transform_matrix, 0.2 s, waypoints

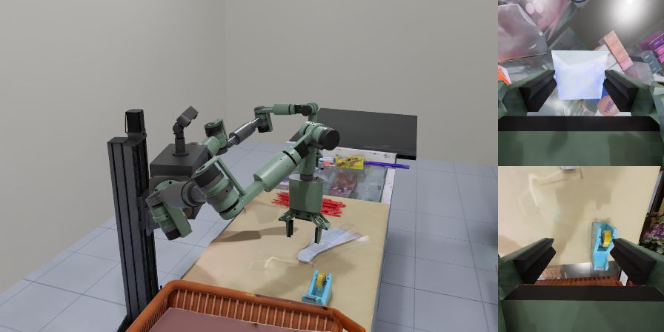R 544 -470 182, 0 0 -100, 96 -29 0, 74. L 587 639 5, 1 -1 -100, -81 -58 0, 64. Base. Head 0 41. Camera 522 -1636 835, -11 93 -34, 99 12 0
right matrix: 0.294 0.956 -0.003 0.544 0.956 -0.294 -0.001 -0.470 -0.002 -0.002 -1.000 0.182; gripper: 0.074
left matrix: 0.584 -0.812 0.010 0.587 -0.812 -0.584 -0.014 0.639 0.017 0.000 -1.000 0.005; gripper: 0.064
base: 0.000 0.000 0.000
head: 0.000 0.720

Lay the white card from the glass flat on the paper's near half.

right matrix: 0.292 0.956 -0.002 0.545 0.956 -0.292 -0.001 -0.470 -0.002 -0.002 -1.000 0.182; gripper: 0.075
left matrix: 0.592 -0.806 0.003 0.584 -0.806 -0.592 -0.009 0.643 0.009 0.003 -1.000 0.027; gripper: 0.057
head: 0.000 0.719
